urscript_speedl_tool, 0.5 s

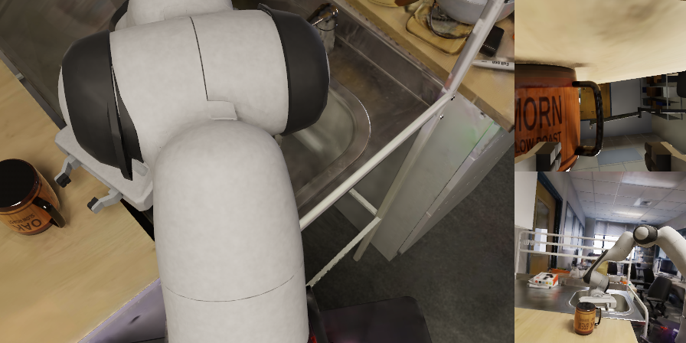R -277 737 358, -61 0 -79, 79 -3 -61, 61. Camera 965, 0 88 47, 100 0 0

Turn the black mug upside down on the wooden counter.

speedl(in_tool([-0.038, -0.001, -0.032, 0.00, 0.00, 0.00]), a=5)
rq_move(58)
